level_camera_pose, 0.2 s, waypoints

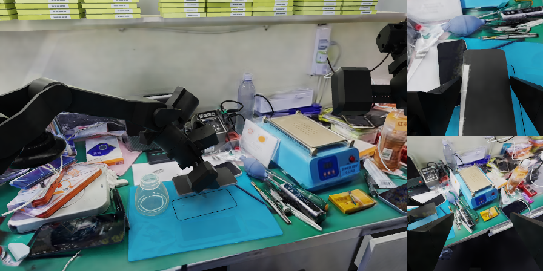R 276 160 393, 9 65 76, 99 -2 -11, 86. L 14 396 541, 58 79 20, 32 0 -95, 70. Camera 453, 0 46 89, 100 0 0
R569540348509565576599498489086 L504599385558579520532500405070

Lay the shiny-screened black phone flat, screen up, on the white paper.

L496599400557579525539501408059
